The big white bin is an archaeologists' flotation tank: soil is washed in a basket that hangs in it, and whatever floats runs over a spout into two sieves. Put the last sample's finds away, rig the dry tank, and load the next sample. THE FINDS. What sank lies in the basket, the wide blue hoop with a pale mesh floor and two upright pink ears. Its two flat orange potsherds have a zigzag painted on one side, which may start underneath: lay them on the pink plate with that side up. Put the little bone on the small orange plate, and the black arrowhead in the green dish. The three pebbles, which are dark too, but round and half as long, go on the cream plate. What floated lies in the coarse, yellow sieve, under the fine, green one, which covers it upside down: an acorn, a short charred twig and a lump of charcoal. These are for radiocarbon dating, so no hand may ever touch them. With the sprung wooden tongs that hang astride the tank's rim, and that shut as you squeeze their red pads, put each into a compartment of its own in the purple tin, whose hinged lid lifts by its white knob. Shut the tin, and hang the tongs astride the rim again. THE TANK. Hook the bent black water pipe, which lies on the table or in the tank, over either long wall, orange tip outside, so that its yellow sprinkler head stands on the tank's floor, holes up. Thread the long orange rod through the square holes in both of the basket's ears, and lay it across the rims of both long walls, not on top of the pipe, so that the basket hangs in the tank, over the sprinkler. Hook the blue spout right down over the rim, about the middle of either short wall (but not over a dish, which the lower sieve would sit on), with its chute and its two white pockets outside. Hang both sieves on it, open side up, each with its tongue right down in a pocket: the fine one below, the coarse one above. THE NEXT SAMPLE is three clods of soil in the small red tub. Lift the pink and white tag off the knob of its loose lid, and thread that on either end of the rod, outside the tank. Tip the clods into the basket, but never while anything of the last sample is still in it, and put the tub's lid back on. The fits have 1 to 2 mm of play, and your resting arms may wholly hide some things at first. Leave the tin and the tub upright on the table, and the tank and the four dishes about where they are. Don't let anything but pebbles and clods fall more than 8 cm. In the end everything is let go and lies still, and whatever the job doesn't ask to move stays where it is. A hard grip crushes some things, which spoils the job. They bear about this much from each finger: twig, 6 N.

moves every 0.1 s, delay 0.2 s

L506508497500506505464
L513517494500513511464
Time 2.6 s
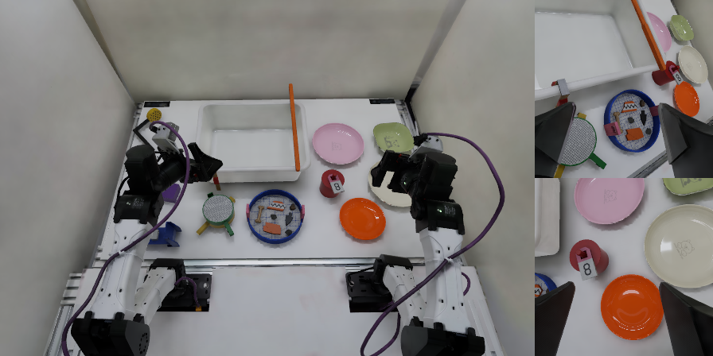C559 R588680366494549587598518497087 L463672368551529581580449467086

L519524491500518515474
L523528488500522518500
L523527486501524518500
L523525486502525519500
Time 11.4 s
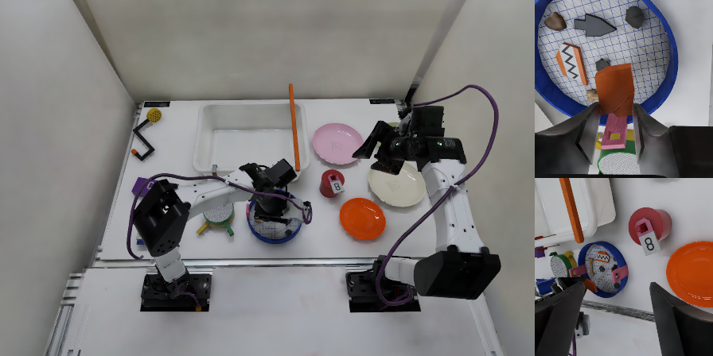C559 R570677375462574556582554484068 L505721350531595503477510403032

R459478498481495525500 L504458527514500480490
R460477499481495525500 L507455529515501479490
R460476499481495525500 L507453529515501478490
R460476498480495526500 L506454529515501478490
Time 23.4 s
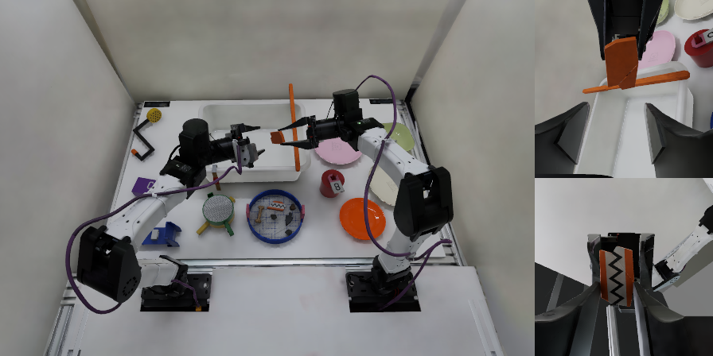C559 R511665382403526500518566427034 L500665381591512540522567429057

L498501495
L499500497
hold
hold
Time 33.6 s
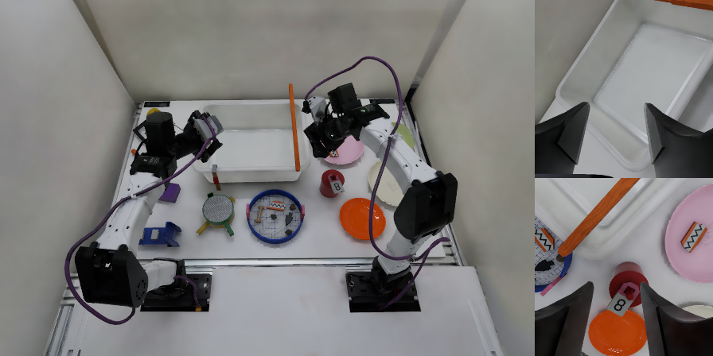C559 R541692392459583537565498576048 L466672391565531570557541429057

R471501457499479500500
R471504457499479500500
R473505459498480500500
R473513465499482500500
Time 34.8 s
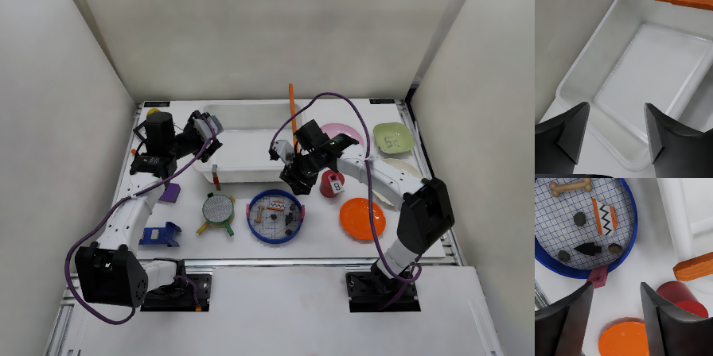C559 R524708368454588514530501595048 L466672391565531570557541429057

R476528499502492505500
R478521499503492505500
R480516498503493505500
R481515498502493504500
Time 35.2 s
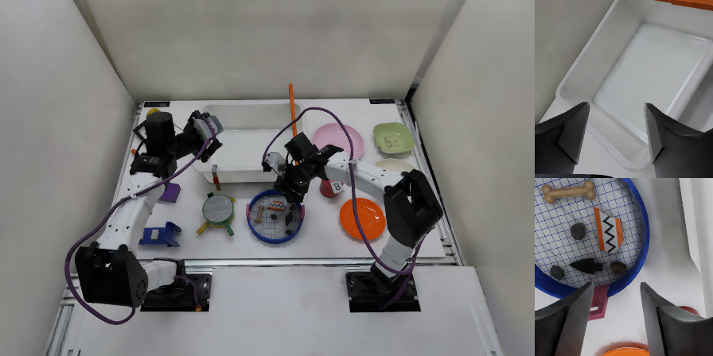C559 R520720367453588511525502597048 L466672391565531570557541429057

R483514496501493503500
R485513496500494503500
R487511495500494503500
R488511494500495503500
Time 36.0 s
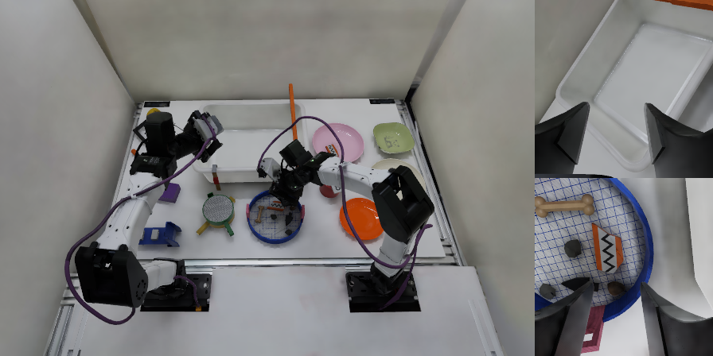C559 R516727368452587511521500598048 L466672391565531570557541429057

R491503494499496503500
R491501494500496503500
R491501495500496503500
R492502494500496502500
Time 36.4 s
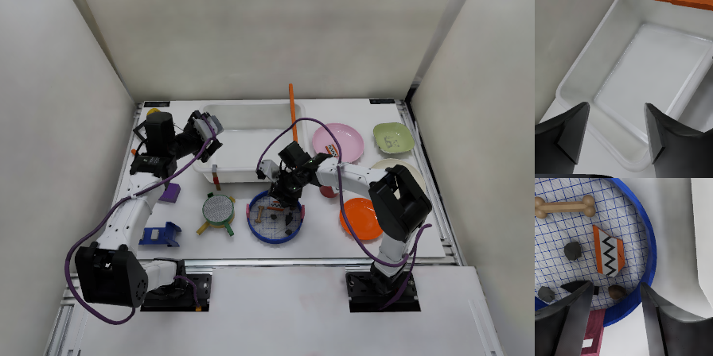C559 R515728368452587510520500598048 L466672391565531570557541429057

R493502494500496502500
R495502495499497501500
R498501498
hold
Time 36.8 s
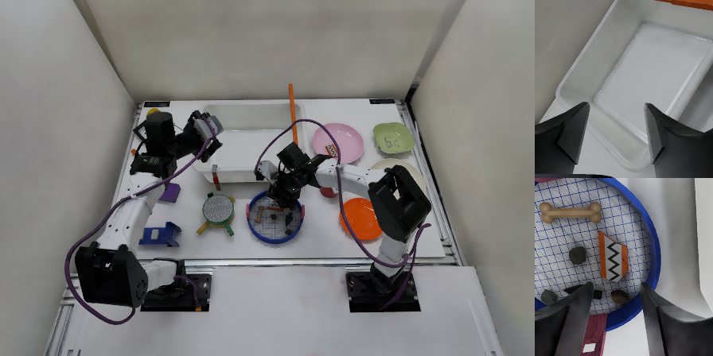C559 R513729367450586509517500598048 L466672391565531570557541429057

hold
hold
R500499501
R500499501
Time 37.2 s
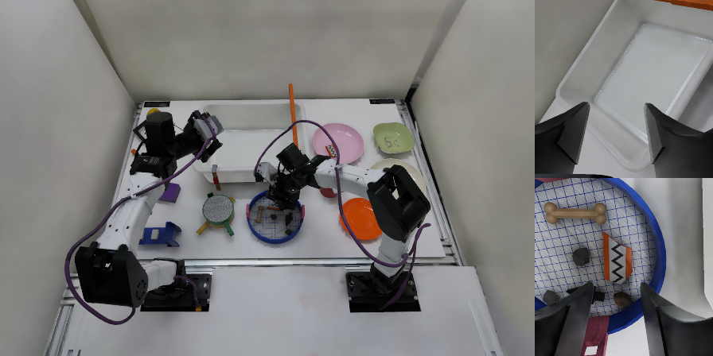C559 R513729366449586507516501599048 L466672391565531570557541429057

R500499501
R500498501
hold
hold
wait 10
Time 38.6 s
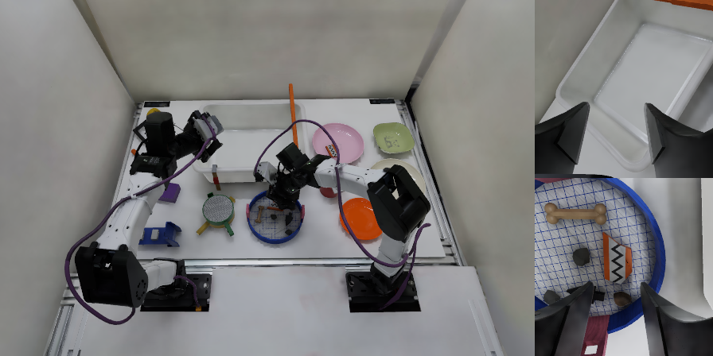C559 R513729366449586507516501599048 L466672391565531570557541429057

R498507501
R495513501501501501500
R494516501
R493517501
R495518499
R497519498
R499519497
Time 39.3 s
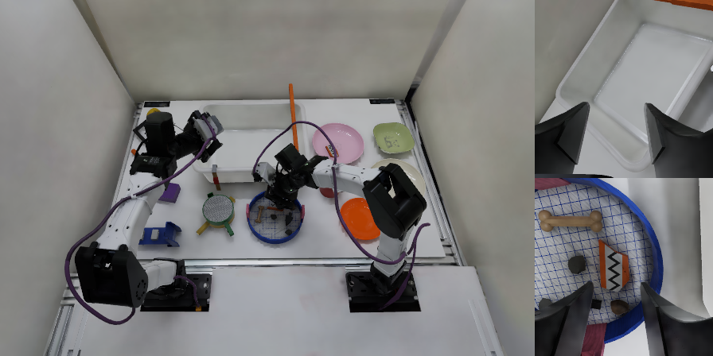C559 R511731367448585508516501599048 L466672391565531570557541429057

R500519496
R500516495
R501516495
R501515495
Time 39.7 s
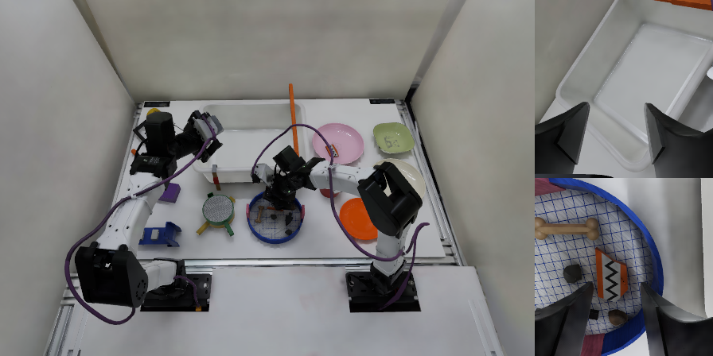C559 R510734368448585508516501599048 L466672391565531570557541429057

R502514495
R503513495
R503511495
R504511495
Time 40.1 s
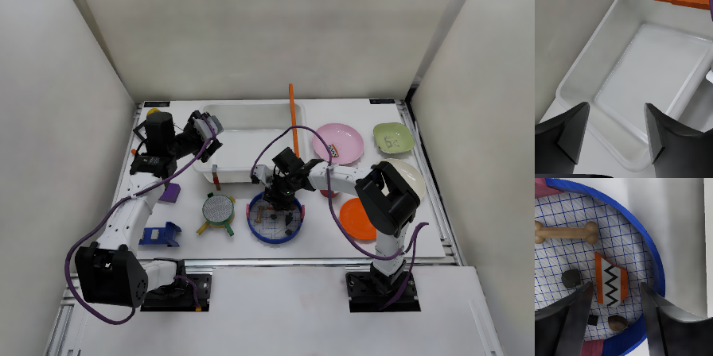C559 R509735368448585508516500599048 L466672391565531570557541429057

R504511495
R504511494
R503509495
R502505497
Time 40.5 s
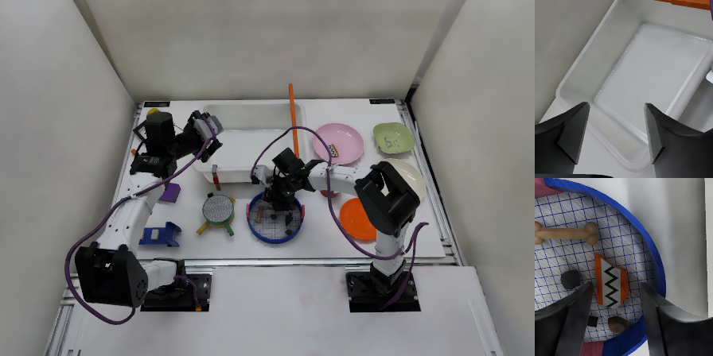C559 R509736367448585508516500599048 L466672391565531570557541429057

R501502500
R501502499
R502502499
R502502498
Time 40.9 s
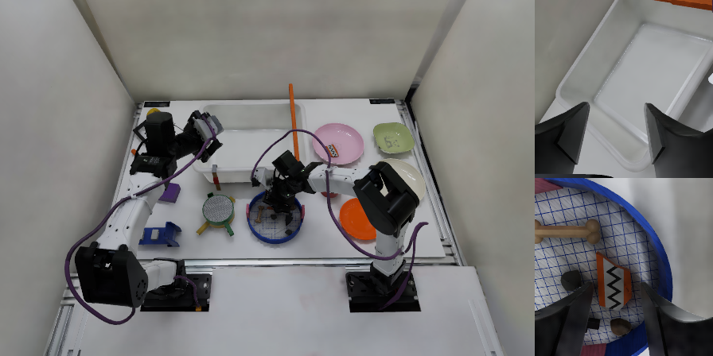C559 R509737367448585509517500599048 L466672391565531570557541429057

R502502498499500499460
R502502498499500499460
R502502498499500499464
R502502498499500499467
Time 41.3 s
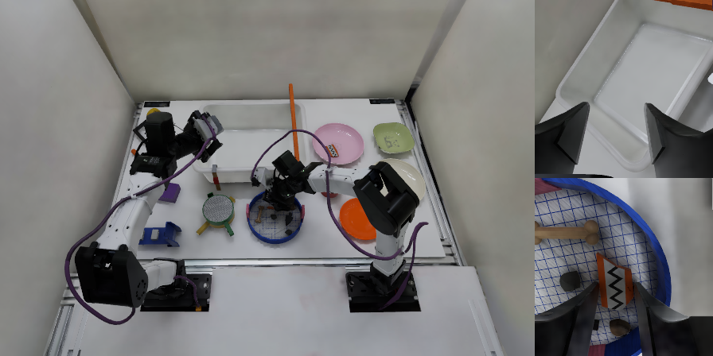C559 R509737367448585509517500599035 L466672391565531570557541429057

R502502498499500499467
R502502498499500499467
R502479499
R502455500500499500490
R503434500
R500415503502499503490
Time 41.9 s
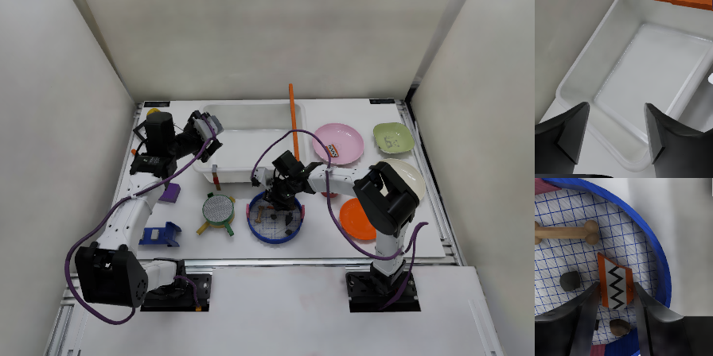C559 R510737367449586508517501599034 L466672391565531570557541429057

R496424508505499505490
R501423506504500505490
R509426502502501503490
R513429507501505502490
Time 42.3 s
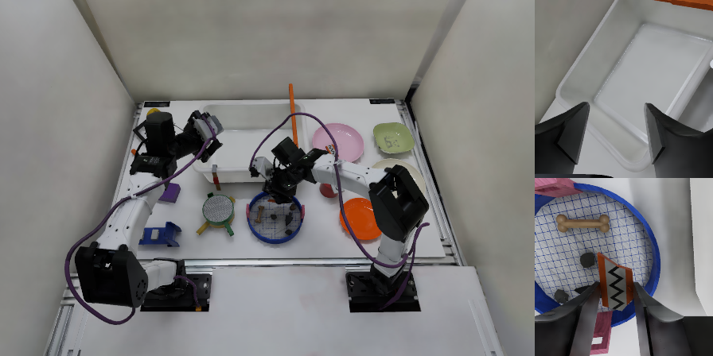C559 R510722366450586507517501599034 L466672391565531570557541429057

R514428513503508503490
R520441524503514503490
R524453532502520501490
R526464539502524500490
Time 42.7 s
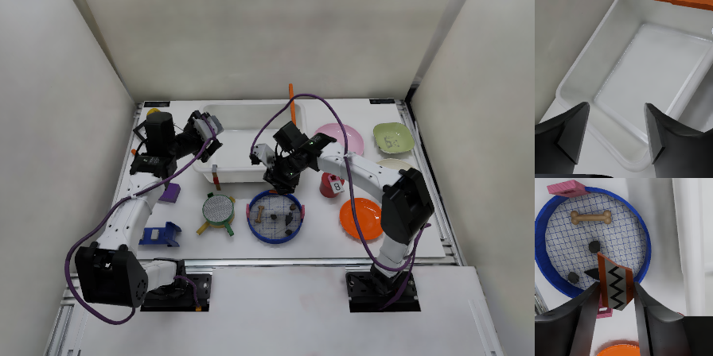C559 R512707368451587508520502598034 L466672391565531570557541429057

R525471544502526500490
R525479546502527500490
R527484547501528500490
R528483547502528501490
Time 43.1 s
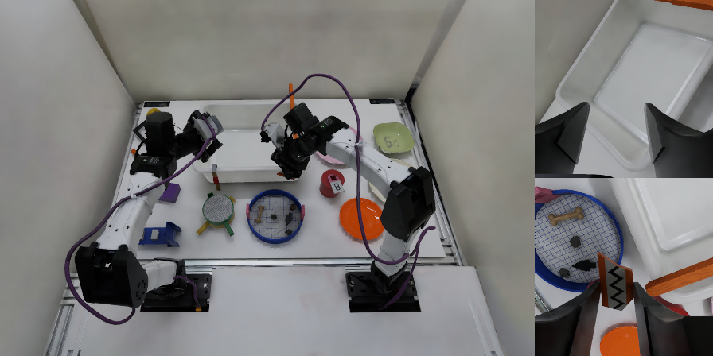C559 R518700378455587518540502591034 L466672391565531570557541429057

R529479548503529501490
R520479536504521502490
R522479535505521502490
R525480536504522502490
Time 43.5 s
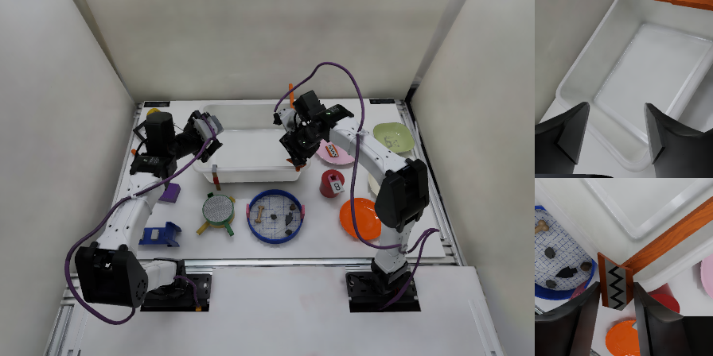C559 R526700390463589527563502578034 L466672391565531570557541429057

R520480531505518502490
R525480535505520502490
R530481536505522501490
R524480532506518502490
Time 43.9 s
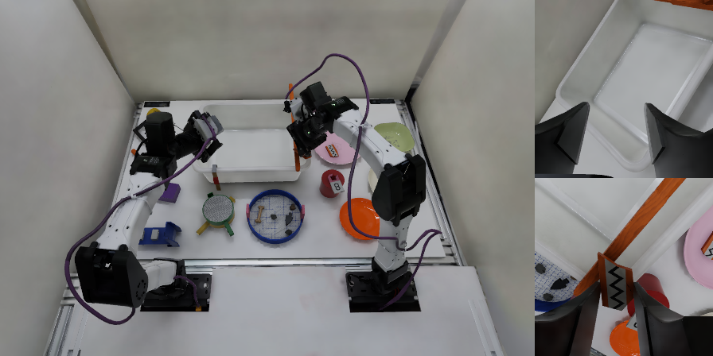C559 R532700398469589532576502565034 L466672391565531570557541429057

R527480534506520502490
R532481534506522501490
R526480531506519501490
R530481532507521501490
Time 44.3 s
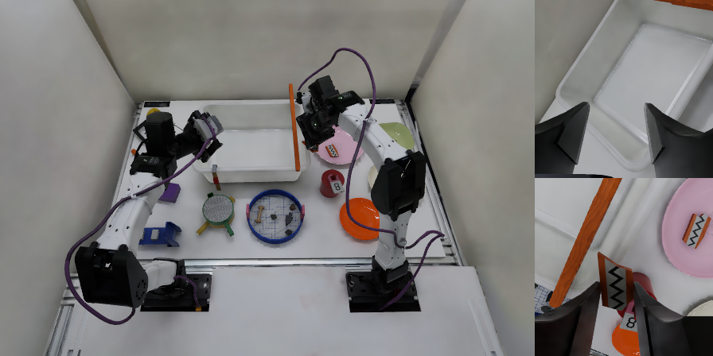C559 R539700405476590537586502551034 L466672391565531570557541429057

R535482532506522501490
R530481527506518501490
R533483530507519501490
R537487530507520501490
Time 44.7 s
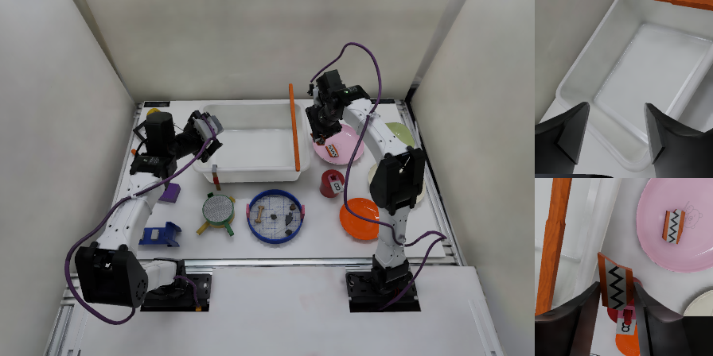C559 R546700413484589542594501535034 L466672391565531570557541429057

R537488531507520501490
R536495533508518501490
R536502534508515501490
R531504532509512501490
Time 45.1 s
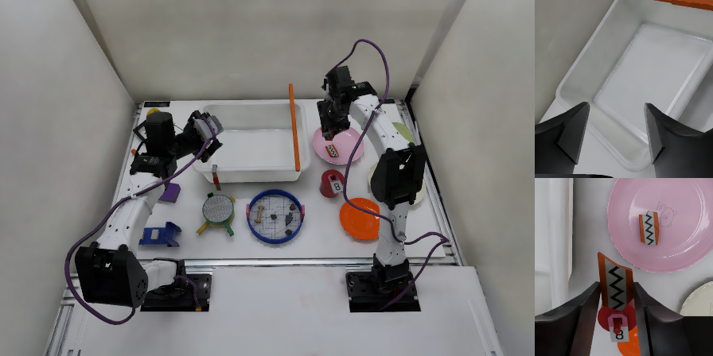C559 R555702419491590543598501519034 L466672391565531570557541429057

R529512531509508501490
R528521528507505500490
R527525528507503500490
R527527528508502500490
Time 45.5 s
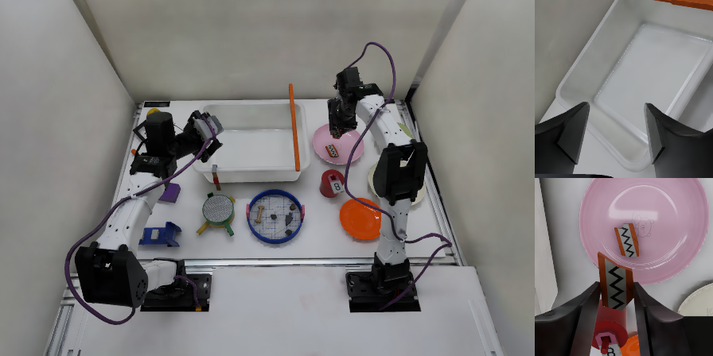C559 R563708424495589545600501508034 L466672391565531570557541429057

R526526527508501500490
R521515524509499500490
R519512524509499500490
R518511522509498501490
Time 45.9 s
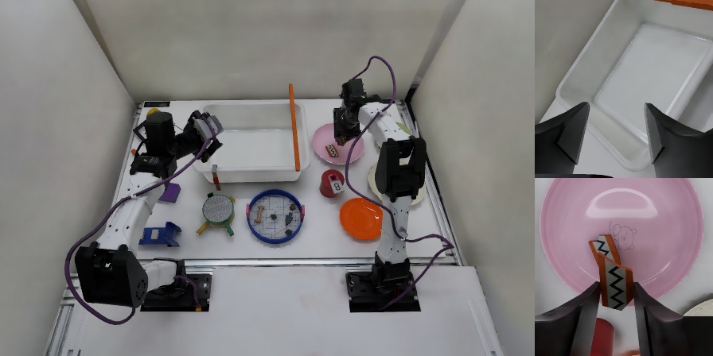C559 R570721427498590544600500504034 L466672391565531570557541429057

R514506520509498501490
R514508518508498501490
R513506517508499501490
R510502517508499501490
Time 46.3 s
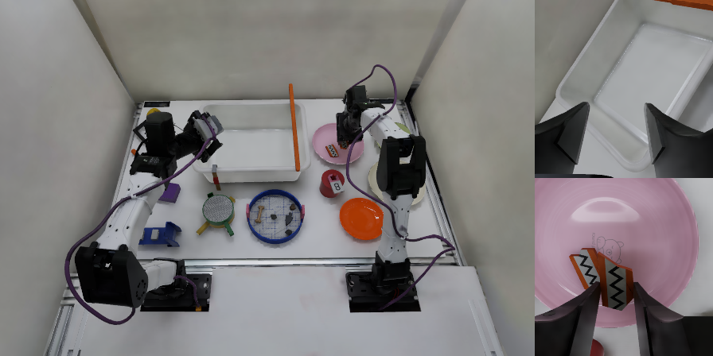C559 R574728429498589545600500504034 L466672391565531570557541429057

R508501516507499500490
R507500516507499500490
R506500515507499500490
R506500513506499500490
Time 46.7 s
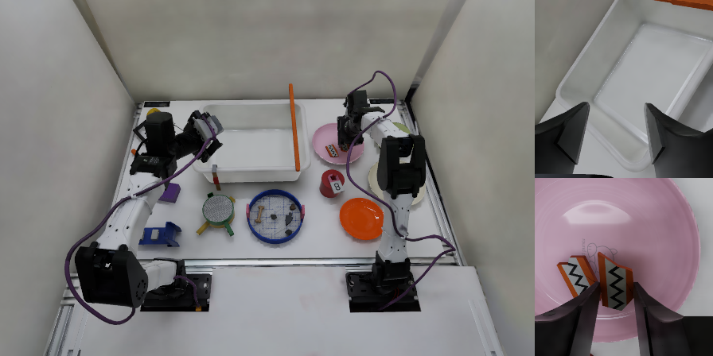C559 R575733430498589546600500504034 L466672391565531570557541429057

R506499513506499500490
R506499514506499500490
R506499513506499500490
R506498513506499500490
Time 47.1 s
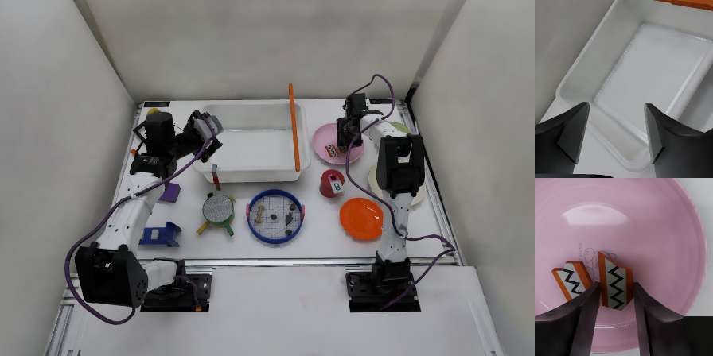C559 R575736430498589546600500505033 L466672391565531570557541429057

R506496512506499500490
R506494512506499500490
R506494511505499500490
R506493509504499500490
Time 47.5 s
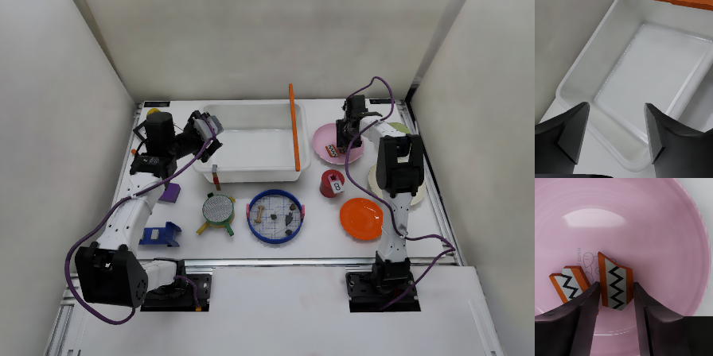C559 R575737431498588548600500505033 L466672391565531570557541429057

R507494509504499500490
R507494509504499500490
R506494509504500500490
R504494507503500500490
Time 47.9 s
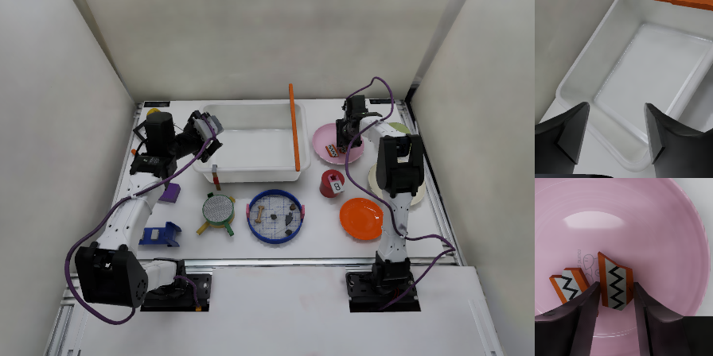C559 R575737431497588548600500505033 L466672391565531570557541429057

R501495505
R499495504
R498496503
R499496503
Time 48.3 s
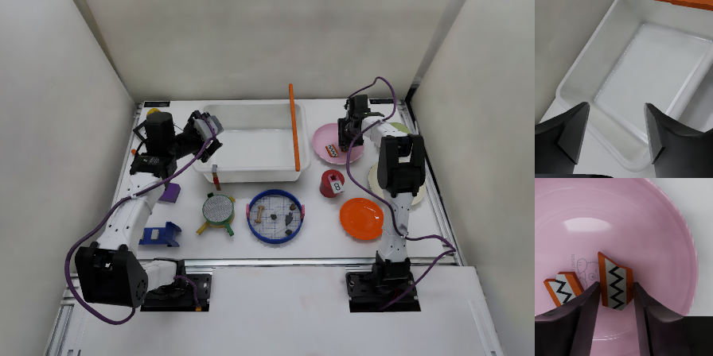C559 R577737432498587550600500505033 L466672391565531570557541429057

R499496503
R500496503
R500496503
R500496503
R499496503
R500497502
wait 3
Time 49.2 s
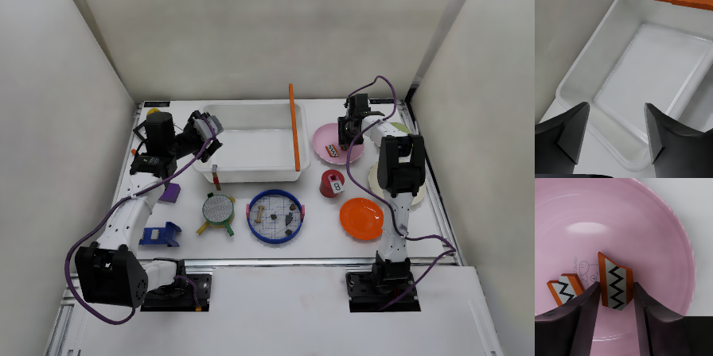C559 R577736433497586551600500506033 L466672391565531570557541429057

R499500499500500500514
R500500499500500500512
R500500499500500500512
hold
hold
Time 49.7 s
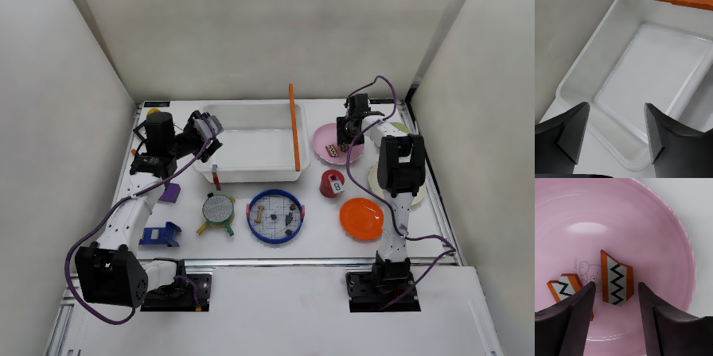C559 R577736433497586551600500506044 L466672391565531570557541429057

hold
R500485499
R499469498
R492449491499497500500
R485431483498493500500
R479421473497490499500
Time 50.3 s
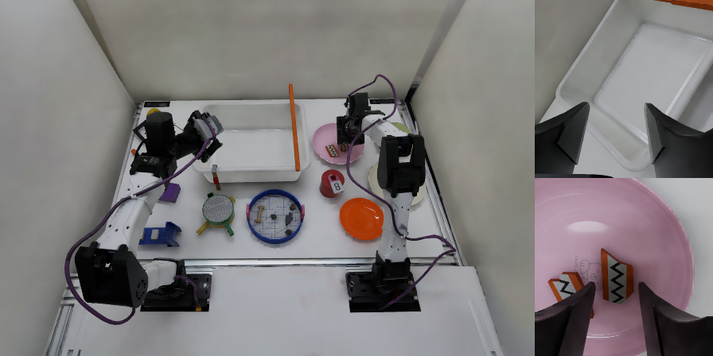C559 R577734433497586550600500506045 L466672391565531570557541429057

R480434475498491499500
R475437471497489499500
R471449463495487499500
R468453457492485498500
